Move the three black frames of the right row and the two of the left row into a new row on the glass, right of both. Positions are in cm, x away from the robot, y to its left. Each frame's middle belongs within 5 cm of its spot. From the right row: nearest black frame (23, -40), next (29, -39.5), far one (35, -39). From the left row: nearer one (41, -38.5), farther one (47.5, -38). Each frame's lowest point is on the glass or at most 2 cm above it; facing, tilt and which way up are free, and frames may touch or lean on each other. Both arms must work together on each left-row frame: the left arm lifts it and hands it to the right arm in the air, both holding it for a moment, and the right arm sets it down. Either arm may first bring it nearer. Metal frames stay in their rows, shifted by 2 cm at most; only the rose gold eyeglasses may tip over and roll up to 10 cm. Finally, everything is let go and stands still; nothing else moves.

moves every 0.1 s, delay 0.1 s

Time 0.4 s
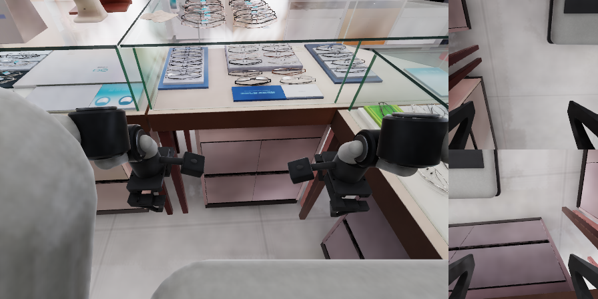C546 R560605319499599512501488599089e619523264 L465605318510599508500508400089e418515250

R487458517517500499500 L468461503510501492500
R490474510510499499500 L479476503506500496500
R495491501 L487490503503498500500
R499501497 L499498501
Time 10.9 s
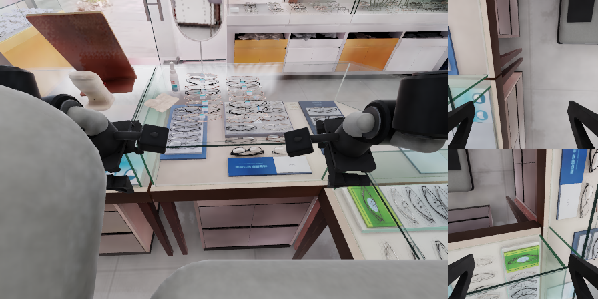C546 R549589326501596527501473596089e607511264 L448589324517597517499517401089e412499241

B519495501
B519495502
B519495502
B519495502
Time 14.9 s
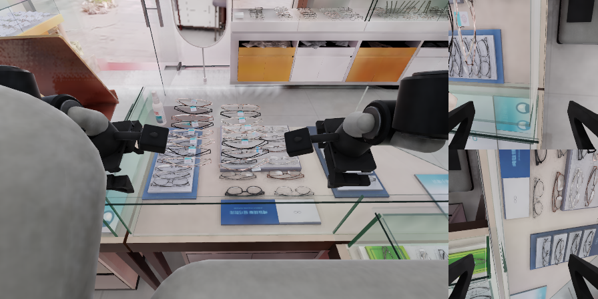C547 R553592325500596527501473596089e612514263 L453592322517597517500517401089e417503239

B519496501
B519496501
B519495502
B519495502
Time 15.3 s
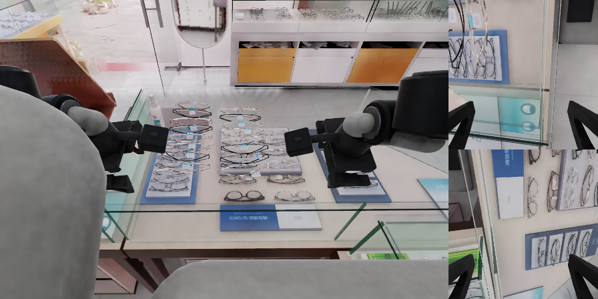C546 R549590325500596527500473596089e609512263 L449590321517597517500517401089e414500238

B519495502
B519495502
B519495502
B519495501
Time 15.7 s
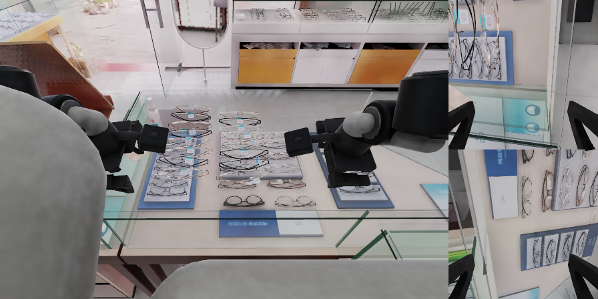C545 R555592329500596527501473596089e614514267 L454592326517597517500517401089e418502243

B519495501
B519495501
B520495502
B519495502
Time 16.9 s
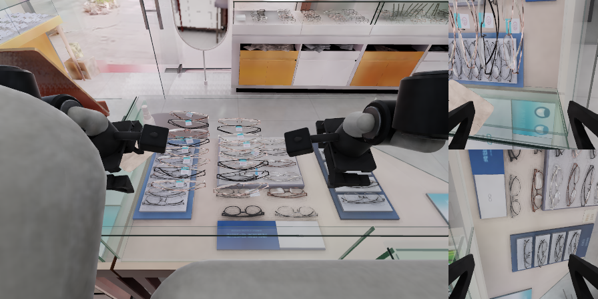C546 R552594323501596527501473596075e610519264 L452594319517597517500517401089e416505236

R457508506508499501460
R448509507509499501463
R442510507509498501479e465550560
R442512506508498501493e456537554
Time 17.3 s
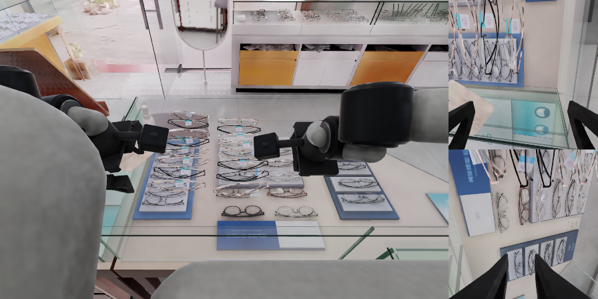C546 R534598326501592540501460592017e602531281 L452594319517597517500517401089e416505236

R452514508507499501500
R461512511507499501500
R480512510504499500500
R493511505
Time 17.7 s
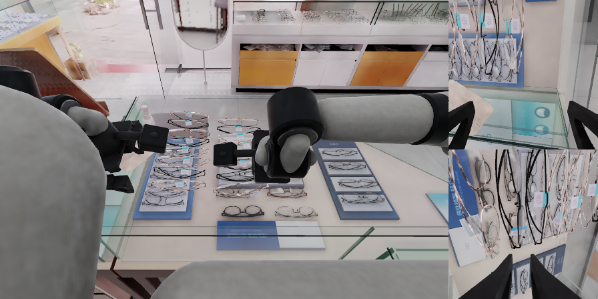C546 R519604330500588548501452588017e590542294 L452594319517597517500517401089e416505236

R500505503
R499499502
hold
hold
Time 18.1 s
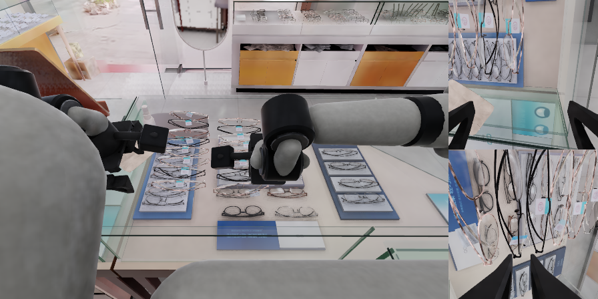C546 R519606331500588548501452588017e589542295 L452594319517597517500517401089e416505236

hold
R498506504
R496513507
R497515508
R498512507
R499509505
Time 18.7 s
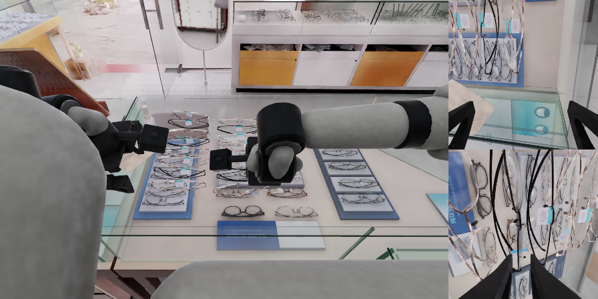C546 R518611333500588547501453588017e587543295 L452594319517597517500517401089e416505236

R500505503
R499502501500500500495
R500501500500500500495
R500500500500500500493
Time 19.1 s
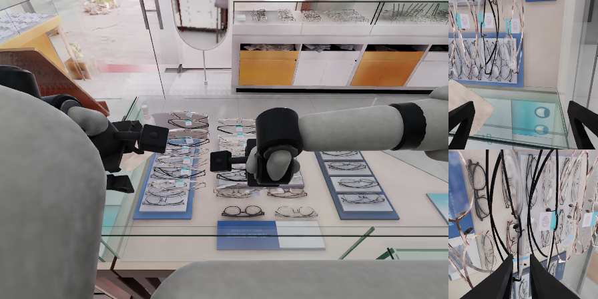C546 R518612334500588548501452588011e587543295 L452594319517597517500517401089e416505236

R500499501500500500494
R500499501500500500495
R500500500500500500495e501505499
R500496499e502504499
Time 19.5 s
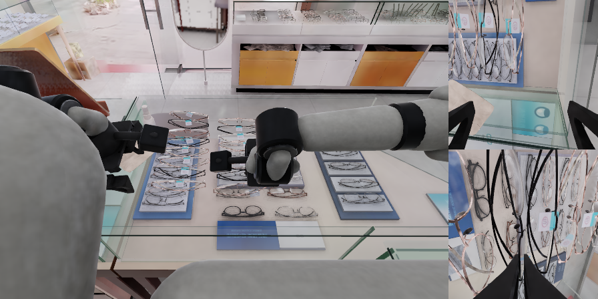C546 R518612335500587549501451587003e587543295 L452594319517597517500517401089e416505236

R501493497
R500483498
R501473500
R500468503501500500506
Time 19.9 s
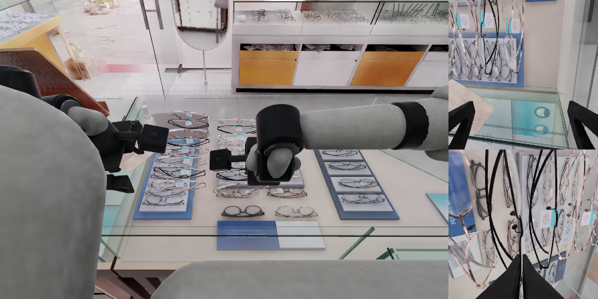C546 R518608334500588547501453588002e587542295 L452594319517597517500517401089e416505236

R501470502
R502481501
R501491501
R502497500
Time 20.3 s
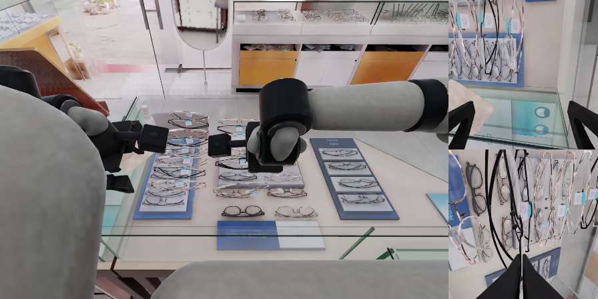C546 R518601334500588547501453588002e588537295 L452594319517597517500517401089e416505236

R502497500
R501497500
R501497500
R500497500
R500497501
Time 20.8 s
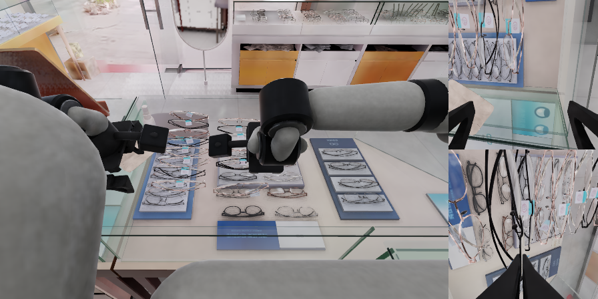C546 R518601334500588547501453588002e589536294 L452594319517597517500517401089e416505236

R500497501
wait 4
R515499497500501500500
R529499493500502500500
R547500490500504500500
R557501487500505500500
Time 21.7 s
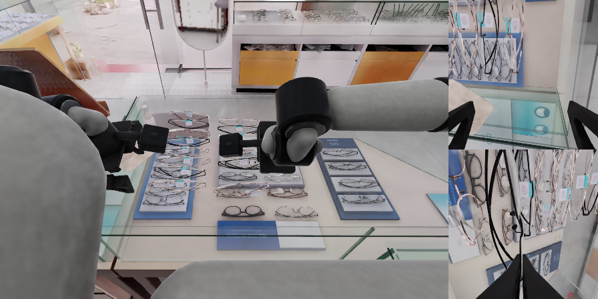C546 R528600332501588547503453588002e596531287 L452594319517597517500517401089e416505236

R564499487500506499500e533453445
R563498488500506499500e525452440
R562494490502505500500
R561494490502505500500
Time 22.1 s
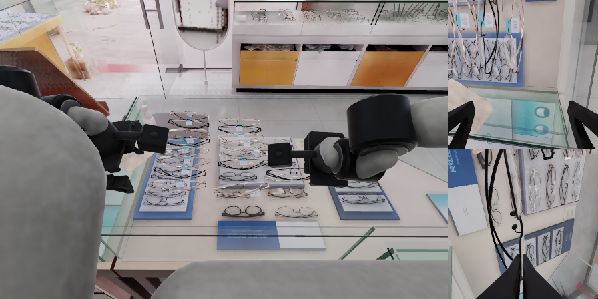C546 R553600326505588547508453588002e607517266 L452594319517597517500517401089e416505236

R560502487500506500500
R555506489501505500500
R536517492500503500500
R520524497
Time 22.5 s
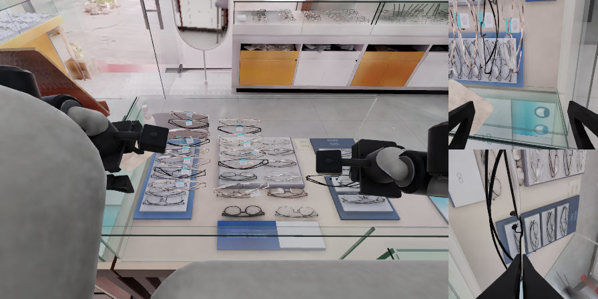C546 R574605321508588547514453587002e611511249 L452594319517597517500517401089e416505236

R502522499e497502515
R499518498e496500515
R498508501
R498502505
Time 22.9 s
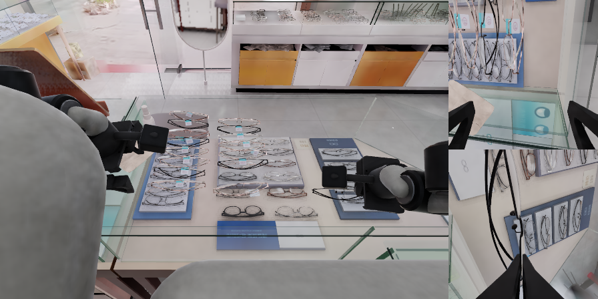C546 R574611320508589546513454588002e610512250 L452594319517597517500517401089e416505236

R500502502501500501516
R500501501501500501516
R500501500500500500511
hold
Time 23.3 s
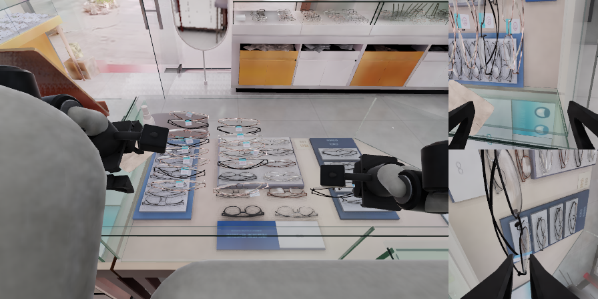C546 R574611321508588547513453587016e610512251 L452594319517597517500517401089e416505236

hold
hold
hold
hold
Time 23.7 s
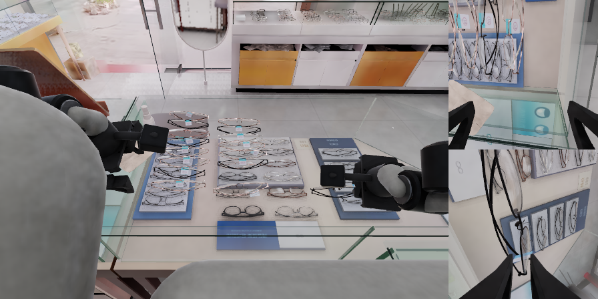C546 R574611321508588547513453587016e610511250 L452594319517597517500517401089e416505236

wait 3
R500494498
R499489495
R499481492
R497477487
R477482502501499500500
R455490516501498500500
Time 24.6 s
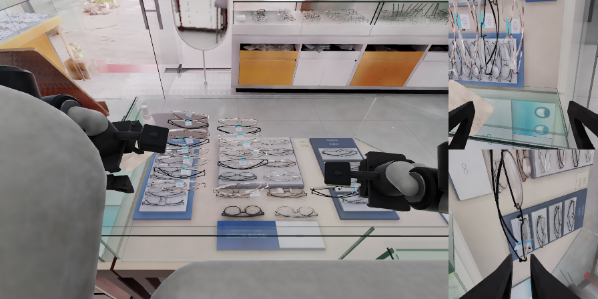C546 R573605318509588547515453587016e609511251 L452594319517597517500517401089e416505236

R437496521500495501500
R437500515498495501500e480515565
R440500516498495500500e475517560
R443496521500495499500
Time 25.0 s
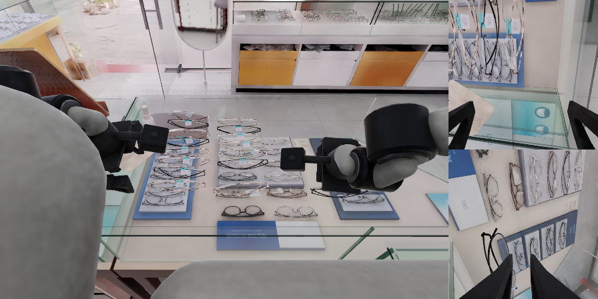C546 R548603327506588547511453588016e603516272 L452594319517597517500517401089e416505236

R441496521500495500500
R442499517499496500500
R447501518500496500500
R453505517500496500500
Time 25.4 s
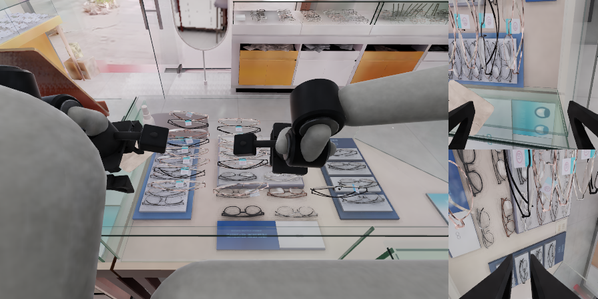C546 R526602336503588548506452587016e591525290 L452594319517597517500517401089e416505236

R474509512
R490510507
R500506504
R501504500
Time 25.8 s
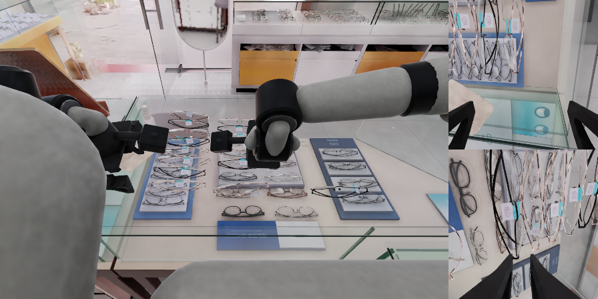C546 R520605341503587549505451587016e583529296 L452594319517597517500517401089e416505236

hold
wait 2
R497506502
R496512505499498501500
R497514506
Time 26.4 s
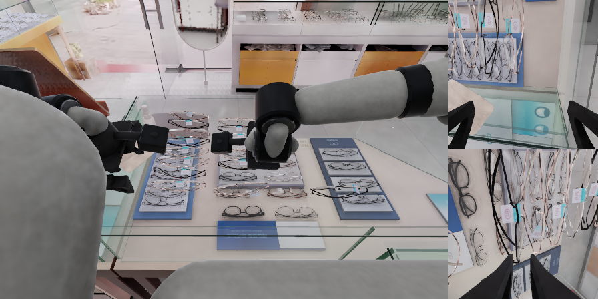C546 R519608342502588548504452587016e583530296 L452594319517597517500517401089e416505236

R500512506
R499508505
R500507502
R499503501500500500495
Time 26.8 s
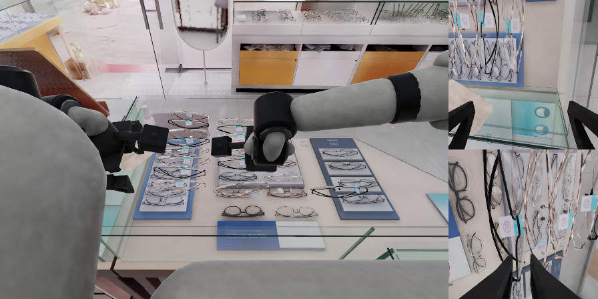C546 R519612344502588548504452588016e582531297 L452594319517597517500517401089e416505236

R500501500500500500495
R500499500500500500493
R501498500500500499494e503506500
R501498501500500499495e503506500
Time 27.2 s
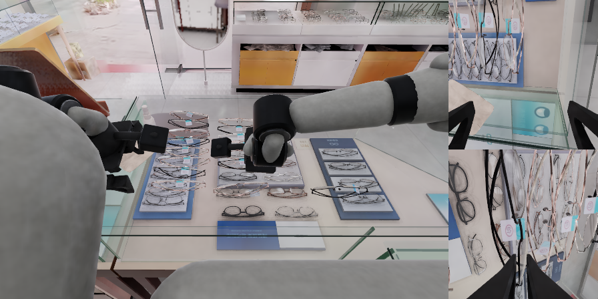C546 R519613344502587549503451587006e582532297 L452594319517597517500517401089e416505236

R500500498499500500495
R500496498
R501492498
R500481499
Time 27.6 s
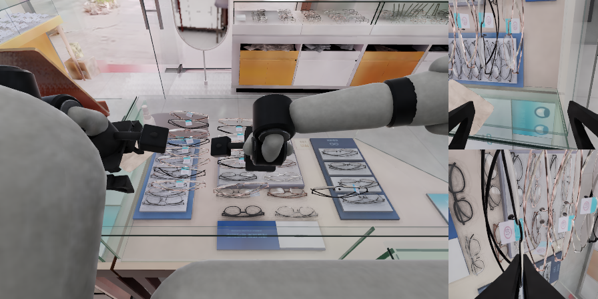C546 R518612344501588548504452588003e582532297 L452594319517597517500517401089e416505236

R501474500499500500506
R500467505
R501467505
R501480503
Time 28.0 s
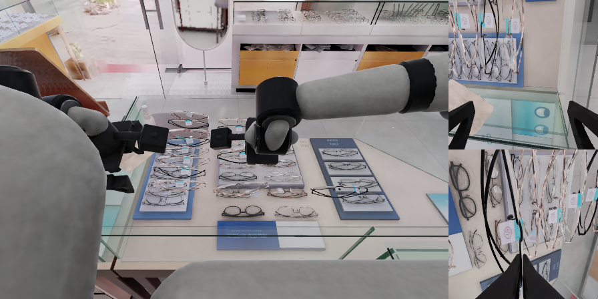C546 R519603343501589546504454589002e583527296 L452594319517597517500517401089e416505236

R501490503
R502495502
R501496502
R501496501
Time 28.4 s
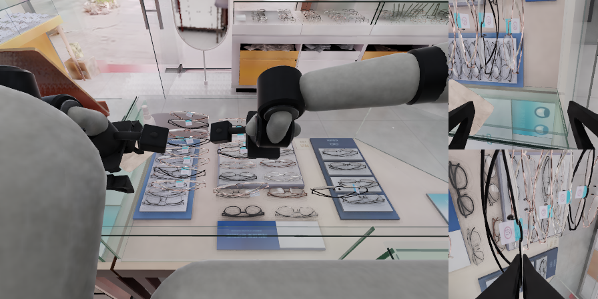C546 R519601343501588547504453588002e583525295 L452594319517597517500517401089e416505236

R500496502
R499496502
R500497502
hold
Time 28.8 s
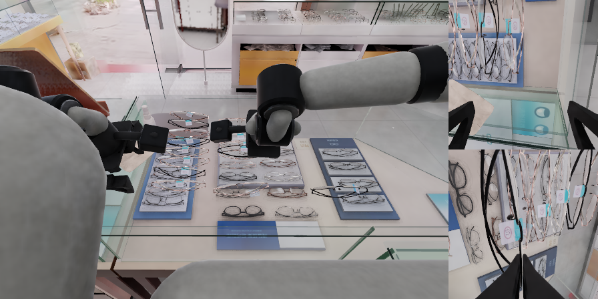C546 R519600344502588547504453588002e584525295 L452594319517597517500517401089e416505236

hold
hold
R515499498500501500500
R529499496500502500500
R548499495500504500500
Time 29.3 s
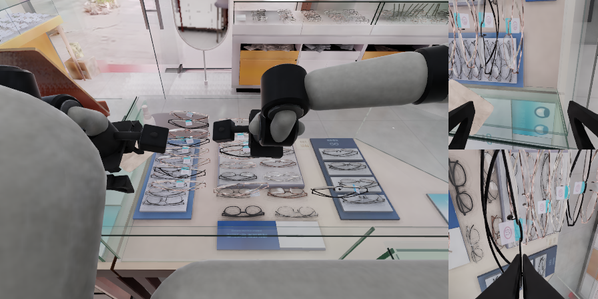C546 R524600343502588547505453588002e588523291 L452594319517597517500517401089e416505236

R557499493501504499500
R563497494501504499500
R562497493500504500500
R562495494501505500500
